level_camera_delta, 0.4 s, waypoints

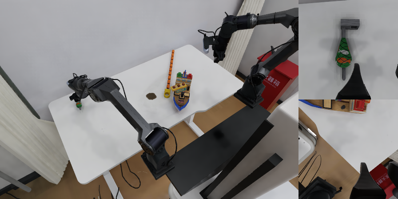R 354 626 815, 5 98 20, 9 -20 97, 38. L -387 854 733, -13 92 37, 89 -6 46, 60. Camera 932, 0 77 64, 100 0 0

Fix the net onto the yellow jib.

R500500500500500500499 L470509481501501506501
